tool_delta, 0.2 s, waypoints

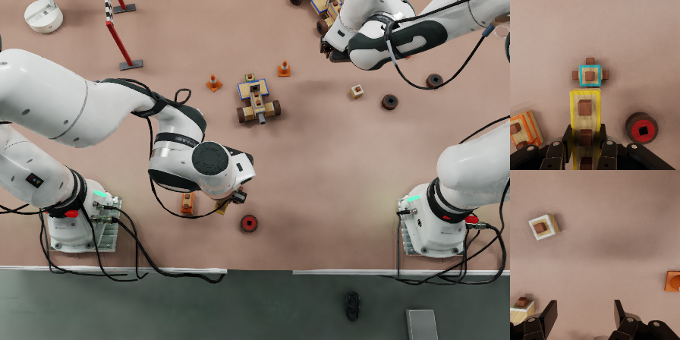R 263 1011 725, 0 99 15, -100 1 -6, 67. L -91 1026 257, 0 100 1, 94 1 -33, 31. Camera 1123, 0 95 31, 100 0 0

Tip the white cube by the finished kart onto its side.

R452387510499488505501 L501501502498500500469
